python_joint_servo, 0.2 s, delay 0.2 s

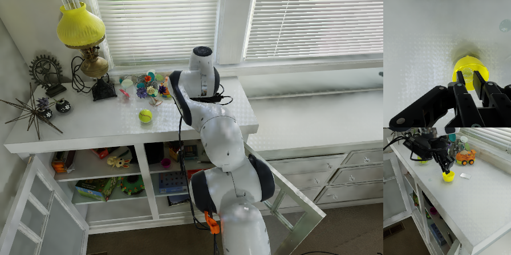R joints -5 33 -13 -61 9 111 -5, 774 -177 67, 29 -5 -96, 19 98 1, 18. Camera -16 192 793, 64 -29 -71, -41 -91 1
arm.servo_j([-0.084, 0.578, -0.232, -1.066, 0.163, 1.933, -0.091])
arm.gripper.move(0.018)

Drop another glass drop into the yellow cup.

arm.servo_j([-0.075, 0.644, -0.234, -0.977, 0.164, 1.959, -0.047])
arm.gripper.move(0.000)
